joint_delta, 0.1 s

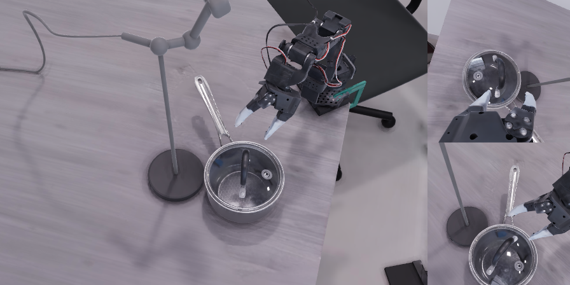R joints -31 -14 -6 72 -58, 224 116 175, 53 29 -80, 76 -57 30, 49. Camera 529 541 990, -23 -46 -86, -90 44 0

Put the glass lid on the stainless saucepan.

R499484513507498500
